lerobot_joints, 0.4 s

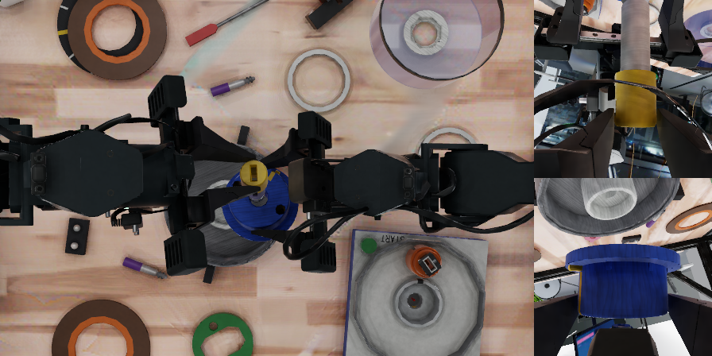R joints 0 94 51 14 -7 11, -21 10 164, -12 87 -48, -98 -1 22, 74. L joints 1 78 67 -18 0 165, 8 24 287, 2 -87 -49, 96 15 -23, 28. Camera 4 6 856, 0 0 -100, 1 -100 0
{"right_j1.pos": 0.1, "right_j2.pos": 93.6, "right_j3.pos": 51.3, "right_j4.pos": 13.8, "right_j5.pos": -6.7, "right_j6.pos": 10.7, "right_grip.pos": 93, "left_j1.pos": 0.8, "left_j2.pos": 77.5, "left_j3.pos": 67.3, "left_j4.pos": -17.6, "left_j5.pos": -0.3, "left_j6.pos": 165.1, "left_grip.pos": 34}

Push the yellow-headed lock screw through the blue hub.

{"right_j1.pos": 0.1, "right_j2.pos": 93.6, "right_j3.pos": 51.3, "right_j4.pos": 13.8, "right_j5.pos": -6.7, "right_j6.pos": 10.7, "right_grip.pos": 40, "left_j1.pos": 0.3, "left_j2.pos": 77.6, "left_j3.pos": 65.9, "left_j4.pos": -15.9, "left_j5.pos": -0.9, "left_j6.pos": 165.0, "left_grip.pos": 0}
